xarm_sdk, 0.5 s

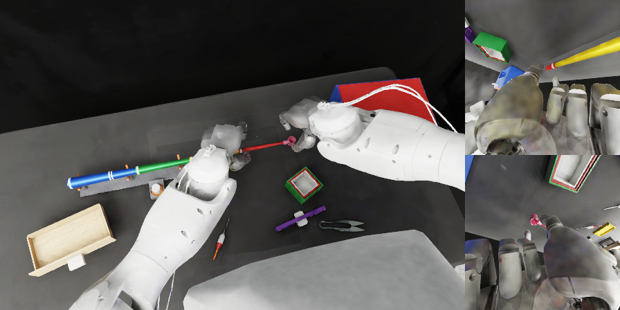R 541 -177 83, 1 0 -100, -100 0 -1, 39, tips -43 -71 199, -42 -119 199, -19 -77 100, 0 -79 94, 19 -84 81. L 541 -49 78, 16 -34 -93, 98 0 17, 30, tips -43 79 196, -42 117 197, -17 76 101, 2 78 95, 22 81 85. Camera 191 52 875, 38 -8 -92, -20 -98 0
right.set_servo_cartesian([541.0, -176.9, 83.5, -179.4, 0.0, -89.9])
right.set_gripper_position(353)
right.move_thumb(-43.5, -71.3, 199.5)
right.move_index(-41.5, -119.2, 198.9)
right.move_middle(-18.9, -76.7, 99.8)
right.move_ring(-0.2, -78.9, 93.8)
right.move_little(19.3, -84.1, 81.2)
left.set_servo_cartesian([540.9, -49.3, 77.5, 169.5, 19.4, 86.3])
left.set_gripper_position(269)
left.move_thumb(-43.3, 79.2, 196.2)
left.move_index(-41.7, 116.7, 197.2)
left.move_middle(-16.5, 76.1, 101.2)
left.move_ring(1.9, 78.0, 94.6)
left.move_little(21.5, 80.9, 84.9)

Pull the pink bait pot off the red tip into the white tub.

right.set_servo_cartesian([538.3, -176.9, 59.3, -180.1, -0.5, -90.2])
right.set_gripper_position(0)
right.move_thumb(-37.7, -83.2, 194.6)
right.move_index(-36.8, -106.2, 194.6)
left.set_servo_cartesian([542.0, -52.0, 56.1, 169.6, 19.6, 86.5])
left.set_gripper_position(0)
left.move_thumb(-38.0, 89.1, 190.8)
left.move_index(-37.1, 103.6, 191.4)
